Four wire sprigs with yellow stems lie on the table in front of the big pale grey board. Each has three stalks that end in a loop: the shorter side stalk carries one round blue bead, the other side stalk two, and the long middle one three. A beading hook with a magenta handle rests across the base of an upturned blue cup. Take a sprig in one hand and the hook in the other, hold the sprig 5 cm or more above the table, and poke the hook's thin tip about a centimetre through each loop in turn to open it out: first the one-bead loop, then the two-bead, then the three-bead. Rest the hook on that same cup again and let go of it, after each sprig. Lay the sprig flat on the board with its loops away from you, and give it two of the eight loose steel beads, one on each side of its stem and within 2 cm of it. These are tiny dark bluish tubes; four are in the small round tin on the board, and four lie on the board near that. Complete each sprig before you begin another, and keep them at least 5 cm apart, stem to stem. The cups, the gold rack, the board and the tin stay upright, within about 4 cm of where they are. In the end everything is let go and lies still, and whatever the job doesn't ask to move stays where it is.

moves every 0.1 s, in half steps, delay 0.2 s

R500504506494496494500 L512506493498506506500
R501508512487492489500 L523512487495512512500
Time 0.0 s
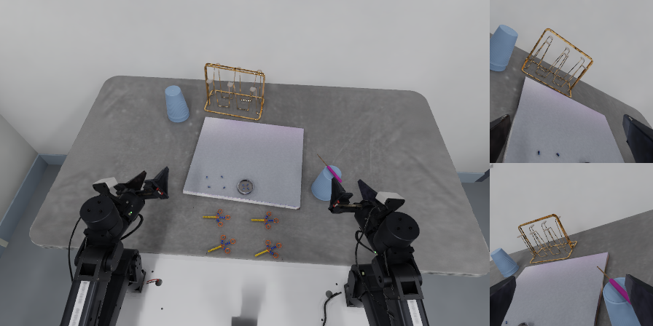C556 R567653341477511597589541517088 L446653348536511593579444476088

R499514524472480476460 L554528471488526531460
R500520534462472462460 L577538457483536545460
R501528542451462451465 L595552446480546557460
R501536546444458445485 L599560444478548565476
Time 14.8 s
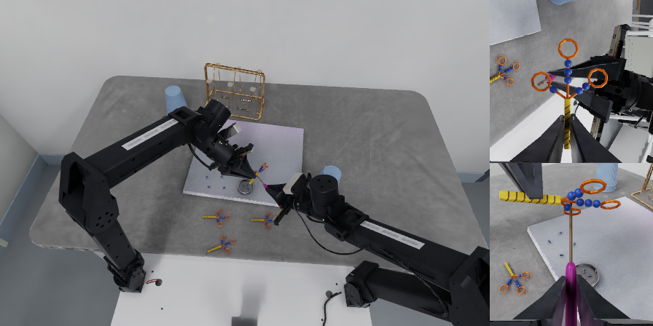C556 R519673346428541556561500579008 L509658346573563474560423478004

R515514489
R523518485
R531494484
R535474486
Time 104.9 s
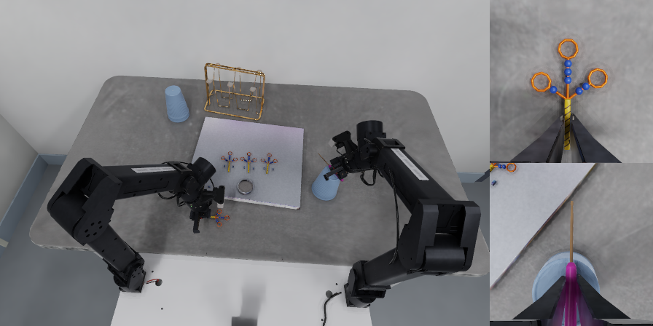C556 R571682368476589539586501551008 L475707340524597497495498400004

R469462482 L539408508484478493497
R438482468508494507493 L556408505467460488497
R419498459515490513493 L568406502453446483497
R401502454526482524493 L576404501445434479497
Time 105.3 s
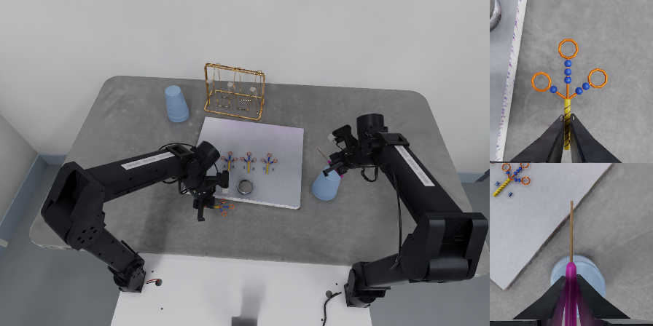C556 R566674366475588541586500551008 L481692342527596494504492400004

R393498459536478532493 L576402503439430478497
R387494461542474537493 L576402505437428478497
R385492461545474539493 L577400507437426478497
R389488463542474537493 L568410506440428478497
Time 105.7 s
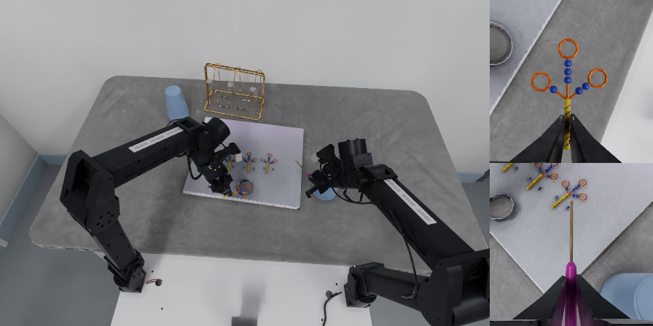C556 R548677355458577549578503562008 L495676344544587477538459417004

R394482465542476537493 L561418508442430478497
R416480475536482532493 L545440509455444483497
R439478484530488526493 L531454510467458484497
R466478498521494517493 L514474507481476491497
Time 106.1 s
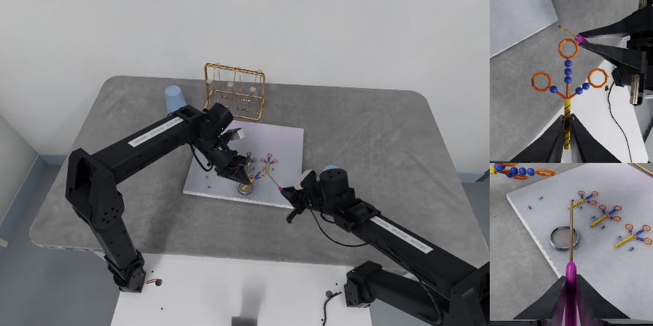C556 R528679346435554553565503576008 L506662345565571472559430460004

R484482503513498509493 L508482507492488495497
R494484506506502504493 L504486506500496496497
R498488504 L502488506502498496497
R500490504 L502488506504498496497
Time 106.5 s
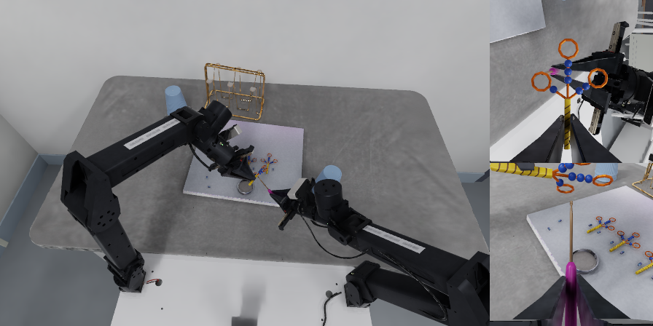C556 R522678344428542555561501579008 L509659345571565473561424478004

R498490504 L502488506504498496497
R498490504 L502492504
R498490504 L502496502
R498492504
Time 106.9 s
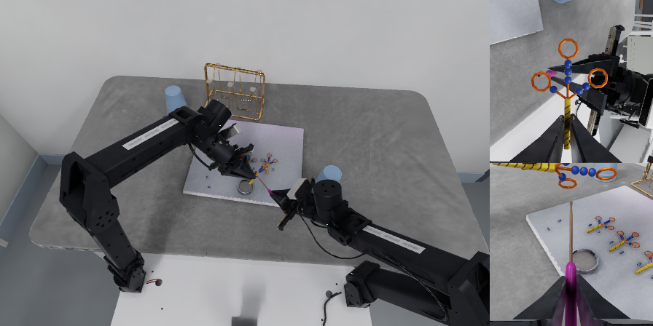C556 R522678344428543555561501579008 L509658346572564474561423478004

R500494502
R500496502
hold
hold
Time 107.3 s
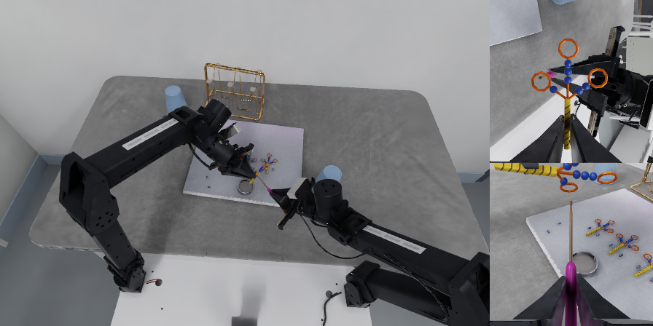C556 R522677344428542556561500579008 L509658346572564475560423478004

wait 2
R500500498
R500498498
R494492500
R490488503
R486486507
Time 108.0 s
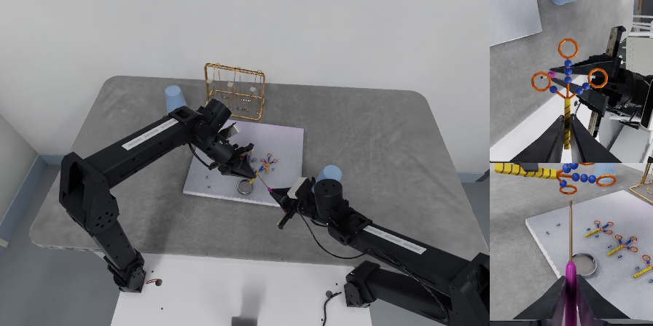C556 R522676345428541556562500579008 L509658346573564475560423478004

R485490509
R490496505
R496500500
R498504498
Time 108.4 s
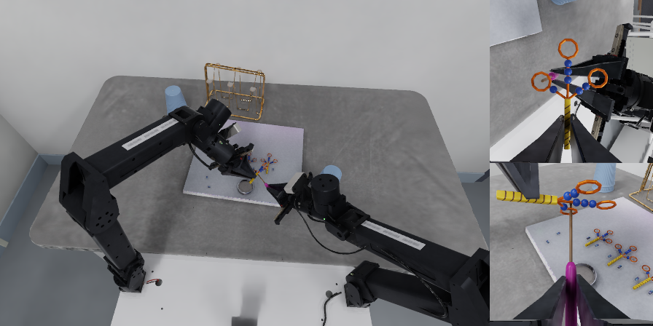C556 R519673346428540556562500579008 L509658346573564475560423478004

hold
R500504498
hold
hold
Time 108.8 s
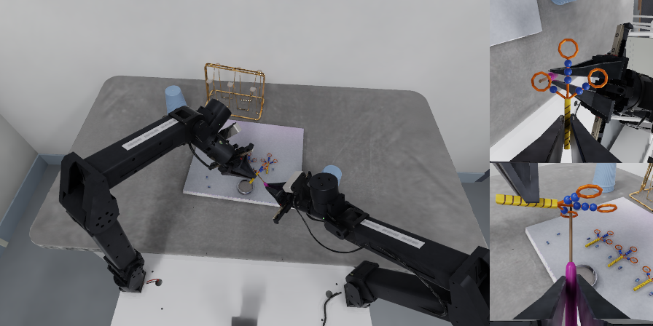C556 R519672347428541556562500579008 L509658346573564475560423478004

hold
hold
hold
R504504496
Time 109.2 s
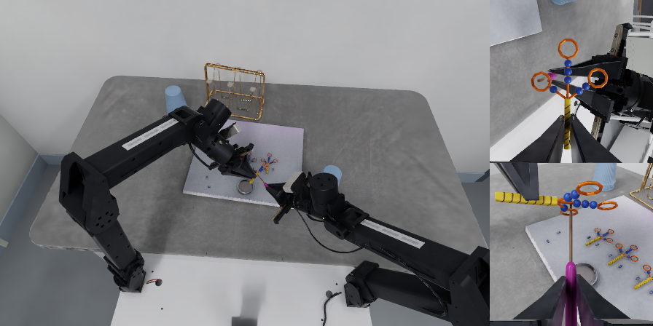C556 R519673347428541556562500579008 L509658346573564475560423478004

R508508494
R517514487
R523518483
R531498482
R535480484
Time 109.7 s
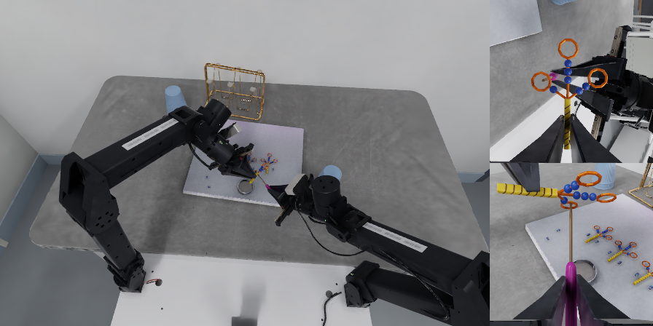C556 R521674345429541557562500578008 L509658346573564475560423478004

R533470486
R529470486
R515480491
R504492496
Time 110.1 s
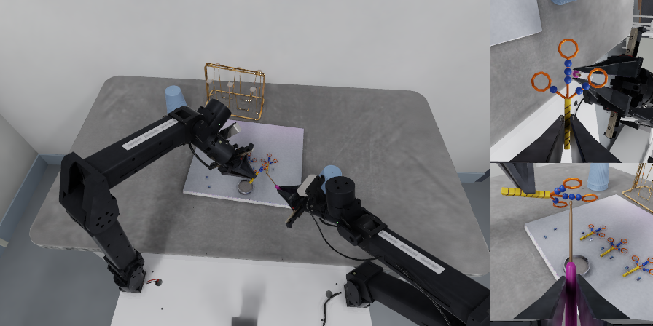C556 R527669343429541557563501578008 L509658346573564475560423478004

R490490505
R483484511
R485484511
R489488509
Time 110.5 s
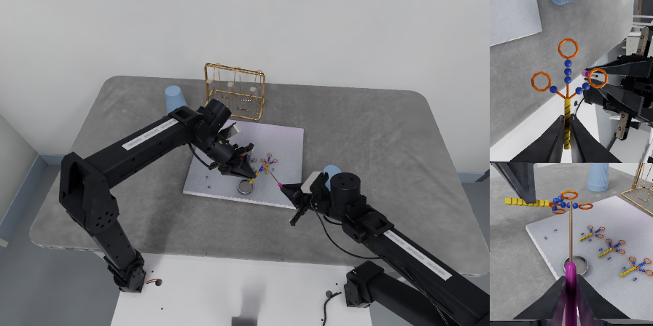C556 R527666343429542556562501578008 L509658346573564475560423478004

R494494506
R498498504
hold
R498496502
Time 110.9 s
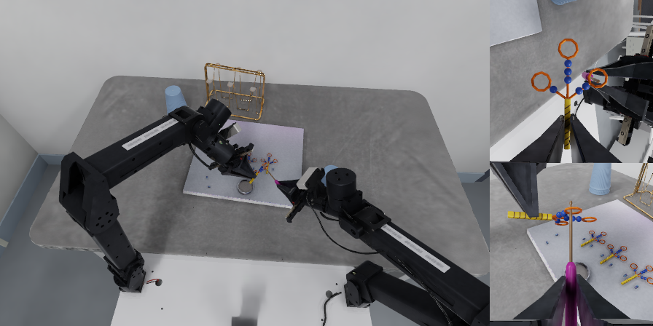C556 R525665344428542556562500579008 L509658346573564475560423478004

R498496502
hold
hold
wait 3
R504504498
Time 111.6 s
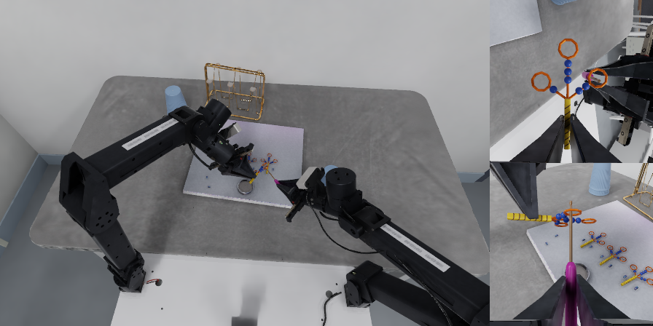C556 R525665344428541556562500579008 L509658346573564475560423478004

R510508493
R515516489
R519526485
R512532499
R505532516
R499530524
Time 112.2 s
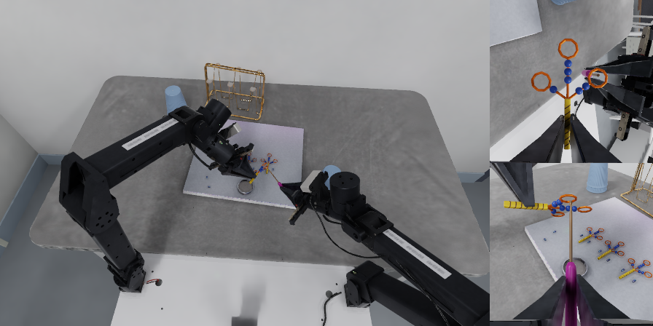C556 R528667343429541557563501578008 L509658346573564475560423478004

R497526524
R495514514
R494504506
R488494507
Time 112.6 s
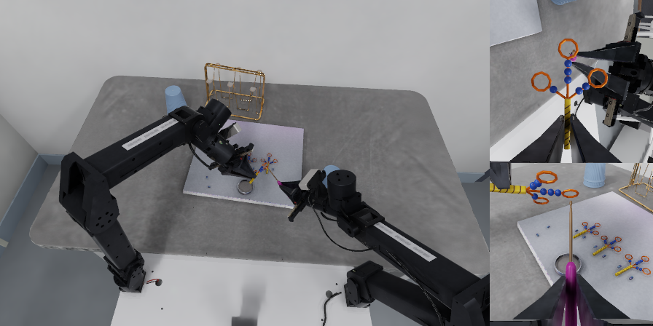C556 R528672348429542557563501578008 L509658346573564475560423478004

R481486509
R483484511
R491490509
R496500504
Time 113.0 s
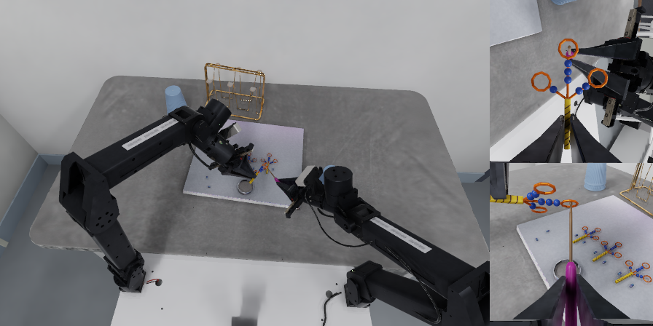C556 R526670350428541556562500579008 L509658346573564475560423478004

hold
R500504498
hold
R502504498
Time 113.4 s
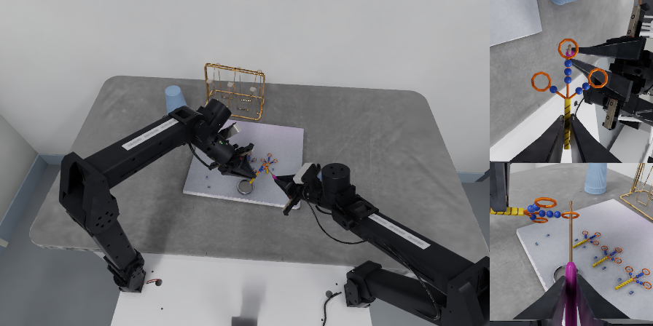C556 R525669351428541556562500579008 L509658346573564475560423478004

hold
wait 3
R506506496
R509512491
R517520483
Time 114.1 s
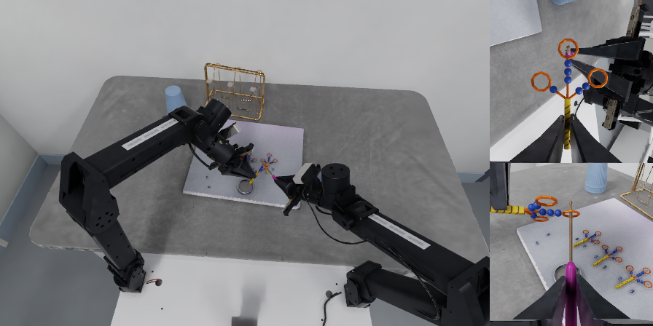C556 R525670351428541556562500578008 L509658346573564475560423478004

R523524481
R530516492496502496493
R534508506491506491493
R560506526479514479493
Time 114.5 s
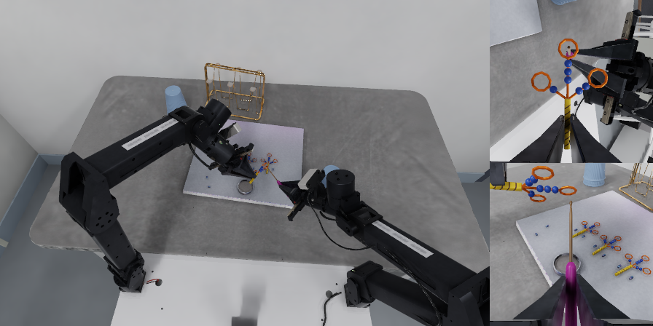C556 R529673348429542557563502578008 L509658346573564475560423478004

R583506539468522470493
R603510546456528463493 L493508508502498506497
R615516547449530457493 L483516519505496510497
R619518547451530459493 L461542545514486527497
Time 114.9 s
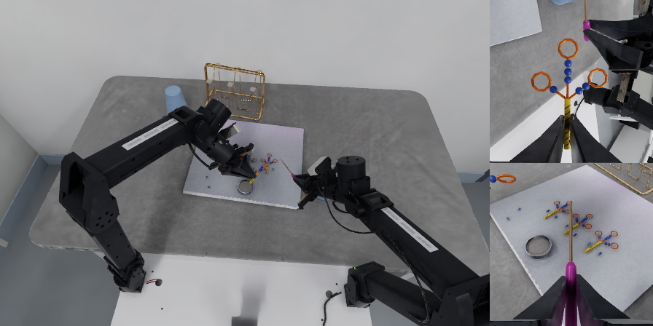C556 R541672355443559557573503569008 L509658346572564475560423478004

R617518543456526463493 L442562568521478541497
R594518530468518474493 L423582587525472555497
R573520521479510481493 L412590598528470562497
R541530509487502491493 L406594602530468564497
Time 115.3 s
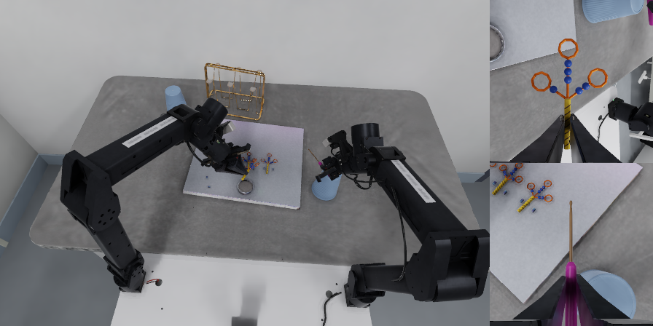C556 R563674365470584546586502552008 L502666354562577487574437479004

R518538507496498496493 L404592604530468564497
R504536502 L406590602528468560497
R500532500 L406590598526470557497
R498516502 L421578581519478541497
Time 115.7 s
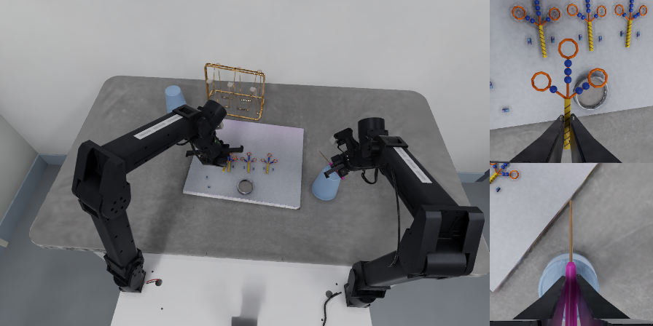C556 R571680368477589540587501549008 L486682372528595511595473486004

R498508502 L436568566514484527497
R498504500 L460560539507492514497
R496504498 L477558519502498508497
R496504498498498500517 L488546507
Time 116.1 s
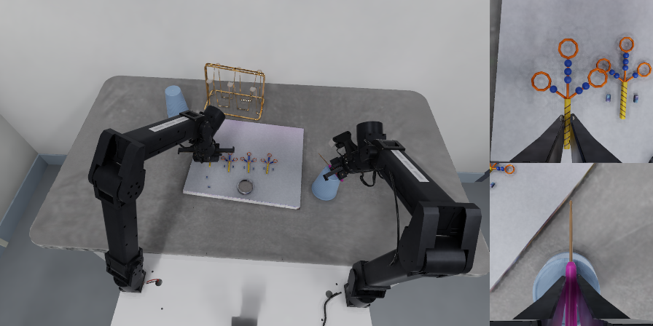C556 R571682368477589540587500549008 L474696385505597523600496496004

R496504498498498500517 L490536505
R498502498500498500513 L492522502
L492512502
R504492494 L490508501
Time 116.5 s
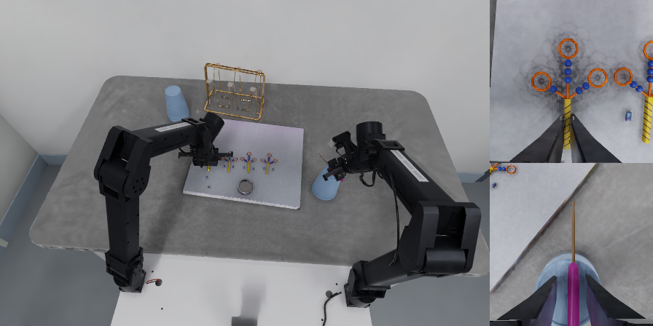C556 R570682368476588540587501550023 L473704387504597523600497496004

R505482490 L490506501
R513456477 L490506501500498504518
R516432469 L490506501500498504518
R518420461498502502500 L492506500500498504513
